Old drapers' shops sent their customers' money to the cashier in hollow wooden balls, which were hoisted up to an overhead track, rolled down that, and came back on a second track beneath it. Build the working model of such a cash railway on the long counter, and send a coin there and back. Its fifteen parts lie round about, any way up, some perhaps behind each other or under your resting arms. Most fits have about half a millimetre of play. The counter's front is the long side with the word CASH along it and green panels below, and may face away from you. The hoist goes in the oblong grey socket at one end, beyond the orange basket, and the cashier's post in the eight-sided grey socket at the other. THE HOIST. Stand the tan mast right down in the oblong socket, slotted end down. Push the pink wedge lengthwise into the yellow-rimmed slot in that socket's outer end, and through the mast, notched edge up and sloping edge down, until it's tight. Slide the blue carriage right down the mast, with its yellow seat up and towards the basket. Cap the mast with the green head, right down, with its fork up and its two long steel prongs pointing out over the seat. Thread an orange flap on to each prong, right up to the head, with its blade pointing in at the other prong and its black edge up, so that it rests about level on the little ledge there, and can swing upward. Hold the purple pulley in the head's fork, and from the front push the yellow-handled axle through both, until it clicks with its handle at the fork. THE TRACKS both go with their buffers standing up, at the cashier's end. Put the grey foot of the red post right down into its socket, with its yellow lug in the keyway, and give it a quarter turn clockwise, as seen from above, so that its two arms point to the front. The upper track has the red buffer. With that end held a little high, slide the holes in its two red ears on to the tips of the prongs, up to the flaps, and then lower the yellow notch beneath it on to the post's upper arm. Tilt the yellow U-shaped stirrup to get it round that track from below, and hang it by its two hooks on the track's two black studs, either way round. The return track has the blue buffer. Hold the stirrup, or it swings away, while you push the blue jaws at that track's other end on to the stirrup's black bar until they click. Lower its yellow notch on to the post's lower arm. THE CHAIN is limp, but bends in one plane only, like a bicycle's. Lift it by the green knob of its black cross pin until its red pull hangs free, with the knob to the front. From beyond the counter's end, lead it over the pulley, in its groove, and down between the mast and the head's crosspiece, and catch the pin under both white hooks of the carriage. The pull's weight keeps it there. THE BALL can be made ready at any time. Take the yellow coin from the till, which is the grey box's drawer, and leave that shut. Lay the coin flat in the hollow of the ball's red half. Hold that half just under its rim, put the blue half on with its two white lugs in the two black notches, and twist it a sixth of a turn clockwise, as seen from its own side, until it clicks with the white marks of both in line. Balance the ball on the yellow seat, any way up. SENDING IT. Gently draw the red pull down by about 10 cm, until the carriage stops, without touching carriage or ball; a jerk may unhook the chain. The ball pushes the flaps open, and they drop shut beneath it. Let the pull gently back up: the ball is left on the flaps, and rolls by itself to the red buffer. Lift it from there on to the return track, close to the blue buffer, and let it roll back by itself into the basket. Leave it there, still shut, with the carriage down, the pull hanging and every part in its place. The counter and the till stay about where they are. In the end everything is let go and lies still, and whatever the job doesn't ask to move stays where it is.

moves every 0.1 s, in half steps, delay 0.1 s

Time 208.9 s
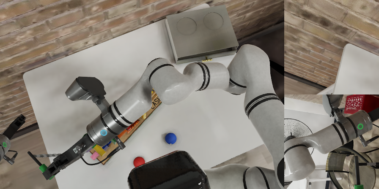C574 R451656245426539445526592529013e558646303 L407705285491582557572466560020e405622188

R525506502
R521506501
R523504501
R525504502
